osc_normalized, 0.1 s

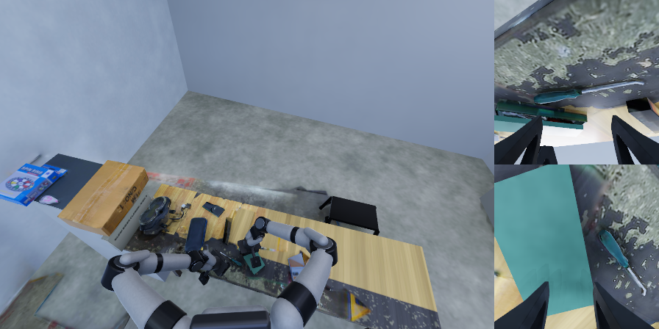R 352 -47 72, -5 11 -99, -28 95 12, 38. L 313 69 68, 32 -36 -88, 74 67 0, 59. Camera -70 -44 1184, 68 -2 -73, -4 -100 -2

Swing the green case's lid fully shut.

[-0.002, -0.019, 0.018, -0.011, -0.001, -0.011, -0.22, 0.000, 0.004, 0.007, 0.007, -0.003, 0.001, -1.00]
